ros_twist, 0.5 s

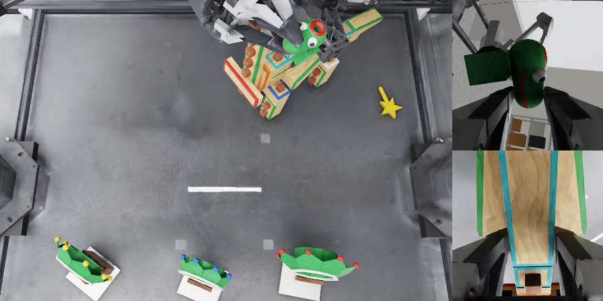R 229 -118 141, -20 27 -94, -81 -58 1, 31. L 96 -73 402, -59 -78 -22, -14 -17 97, 24. Camera -156 -1 806, 29 0 -96, 0 -100 0

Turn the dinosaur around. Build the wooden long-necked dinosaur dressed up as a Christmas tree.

right_twist: {linear: {x: 0.000, y: 0.000, z: 0.000}, angular: {x: 0.00, y: 0.00, z: 0.00}}
right_gripper: {position: 0.000}
left_twist: {linear: {x: 0.103, y: 0.056, z: -0.038}, angular: {x: -0.20, y: 0.20, z: 0.08}}
left_gripper: {position: 0.000}
